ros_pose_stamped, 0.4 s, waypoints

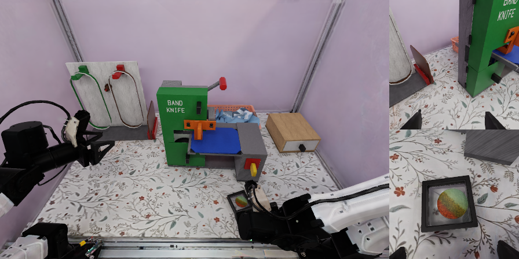R 117 -169 46, 64 18 -74, 25 -97 -1, 91. L 252 292 252, 76 -59 -26, -62 -79 -1, 67. Camera -174 6 647, 77 1 -64, 0 -100 -1
right_pose: {position: {x: 0.1166, y: -0.1691, z: 0.0458}, orientation: {x: -0.927, y: -0.116, z: -0.354, w: 0.051}}
right_gripper: {position: 0.0909}
left_pose: {position: {x: 0.2520, y: 0.2924, z: 0.2517}, orientation: {x: 0.749, y: -0.262, z: 0.578, w: 0.194}}
left_gripper: {position: 0.0666}

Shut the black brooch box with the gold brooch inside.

right_pose: {position: {x: 0.1130, y: -0.1643, z: 0.0552}, orientation: {x: -0.921, y: -0.143, z: -0.357, w: 0.057}}
right_gripper: {position: 0.0917}
left_pose: {position: {x: 0.2520, y: 0.2924, z: 0.2518}, orientation: {x: 0.749, y: -0.262, z: 0.578, w: 0.193}}
left_gripper: {position: 0.0658}
